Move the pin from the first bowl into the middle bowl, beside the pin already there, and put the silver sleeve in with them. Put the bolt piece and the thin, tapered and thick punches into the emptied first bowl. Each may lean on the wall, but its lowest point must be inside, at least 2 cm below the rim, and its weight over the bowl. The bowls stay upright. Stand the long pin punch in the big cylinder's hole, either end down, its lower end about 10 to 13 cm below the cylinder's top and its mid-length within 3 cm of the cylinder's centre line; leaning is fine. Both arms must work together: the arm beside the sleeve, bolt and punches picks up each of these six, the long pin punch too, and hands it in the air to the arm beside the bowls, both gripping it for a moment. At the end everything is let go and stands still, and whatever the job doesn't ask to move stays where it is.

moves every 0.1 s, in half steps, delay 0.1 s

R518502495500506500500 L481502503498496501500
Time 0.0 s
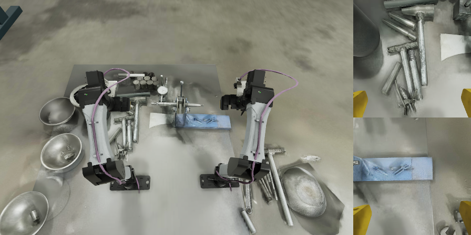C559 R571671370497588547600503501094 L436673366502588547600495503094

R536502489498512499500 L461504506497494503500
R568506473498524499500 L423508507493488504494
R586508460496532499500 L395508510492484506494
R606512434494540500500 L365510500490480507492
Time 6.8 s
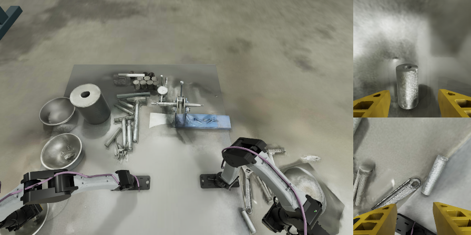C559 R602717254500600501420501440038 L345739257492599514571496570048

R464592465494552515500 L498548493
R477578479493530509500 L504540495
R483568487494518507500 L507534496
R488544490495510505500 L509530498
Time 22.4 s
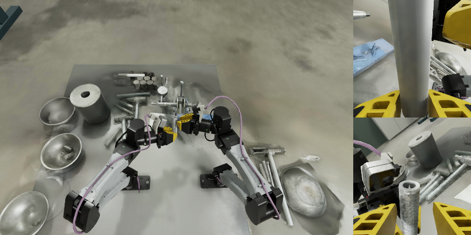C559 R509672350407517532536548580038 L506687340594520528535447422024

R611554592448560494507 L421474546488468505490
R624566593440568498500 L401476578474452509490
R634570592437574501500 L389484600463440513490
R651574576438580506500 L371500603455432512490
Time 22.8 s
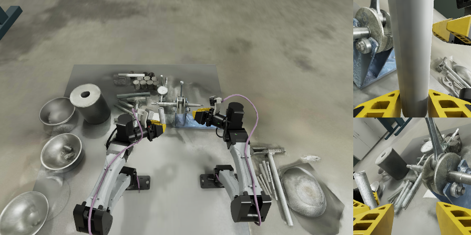C559 R532676368426528561564560549045 L489682354581527552557444440024

R659574561440582508500 L358518599449426513490
R666570538442584513500 L343526578447424512490
R670570525442584515500 L335520562449424511490
R672574501443584519500 L328520543450426509490
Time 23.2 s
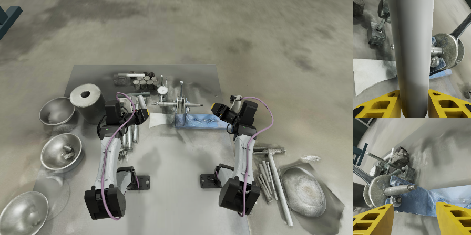C559 R557684377454542578573568507045 L467686370556547568576438480024

R671576482444584522500 L324528527446426506490
R668576458447584525500 L322534506445428503490
R660576441449582527500 L322536490444428499490
R651574420450582530500 L324538467445430497490
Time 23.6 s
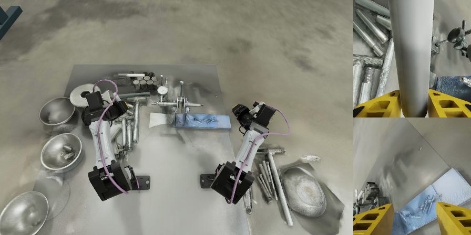C559 R591694374492560580556569454045 L432691377522570568576444533024

R643574405452584532500 L329538452445432495490
R628574384452584536500 L336542431446434493490
R617574371456584539500 L344544419445434489490
R599572355457584542500 L353548401446436487490
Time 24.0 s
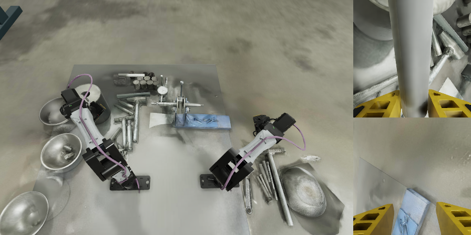C559 R614701361515573567524563426045 L406697371503584554559455567024

R583570345459584542500 L360550390444438484490
R561566334462584546500 L375552376445440480490
R546564328464584546500 L384552366446440479490
R521562321467584551500 L409550366450446478490
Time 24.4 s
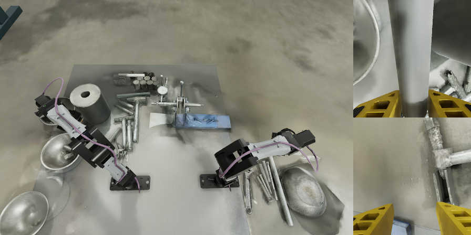C559 R632709336528585544478550416045 L379705355495595530531473591024

R503560318469584552500 L427546369453452476490
R479556315472584555500 L457536393460462478490
R460554318474582557500 L474526414468470481490
R439552331477578558500 L499514444477480485490
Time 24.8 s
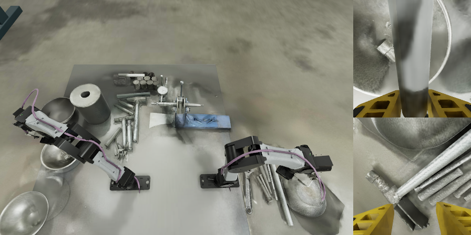C559 R638715306526595520434532432045 L364712337497599510508490599024

R425550346482574557500 L511506468487488488490
R422558385488558551500 L516502480490492491490
R426564417492546543500 L516502486492492492490
R440572456497528534500 L514502485492492492490
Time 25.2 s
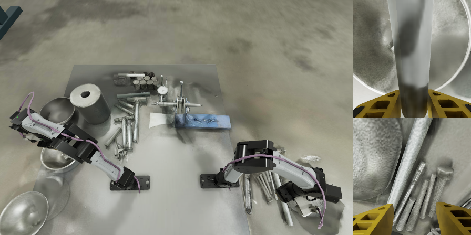C559 R633721280512599504409513460045 L362713334499600506505495600024

R447580483500518529500 L514502485494492492490
R457562496501510525500 L511502489494492492490
R466540501501506519500 L508502492495494495490
R472524503500506516500 L504502495
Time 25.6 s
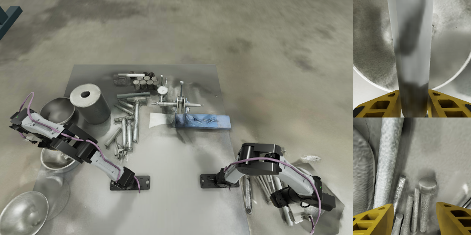C559 R629729276506600502406506467045 L364713332501600503502497600024

R468520503501504517500 L503502497
R465522507503504519500
R462522508503504519500
R467520507503504518500
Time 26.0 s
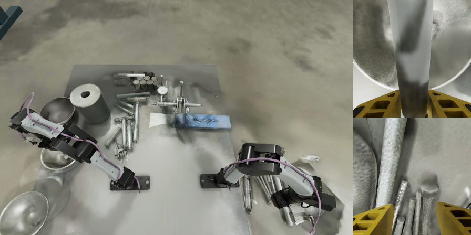C559 R629730275506600500405506468045 L364713332502600502500498600024

R473514507503502513500
R484506504502500509500
R491502502
R496500501
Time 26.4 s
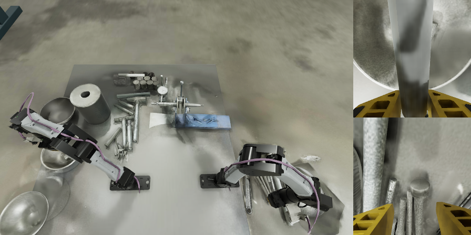C559 R626732276500600501405500469045 L364713332502600502500498600024

hold
hold
hold
hold
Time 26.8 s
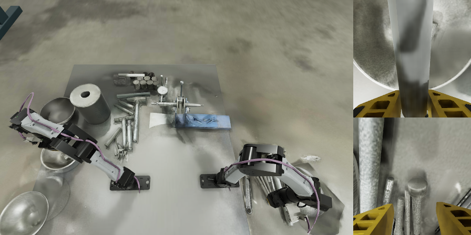C559 R625732276499600502405499469045 L364713332502600502500498600024

R501516498 L494518498
R497532497501502498500 L490536497
R497550497 L488568497502502501490
R502558494 L488598497
R512550493498500493500 L492606500
R517540492496500491500 L488600505503504503490
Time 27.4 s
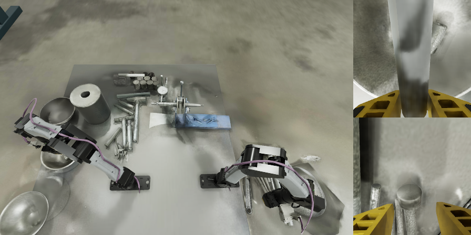C559 R622741276495600503405496470045 L364726330505600501499499600024

R519522493496500491500 L487574509505506505490
R519510493498500491500 L485554510504504507490
R516504494498500493500 L487542509505504505490
R512502495 L492538506503504503490
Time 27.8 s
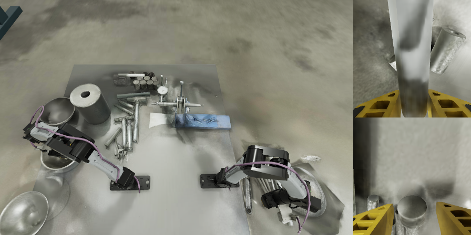C559 R623744276498600502405498470045 L363735331503600502499498600024

R509502496 L499530504
R507500498 L501520502
R505500497 L504512501502504501514
L506510502502504501512
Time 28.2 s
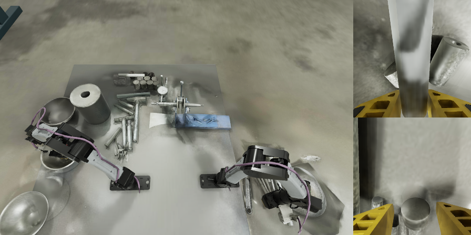C559 R624744276499600501404499470045 L362738331502600502500498600024

L508510500502504499510
L511508499
L511506499
L509502498
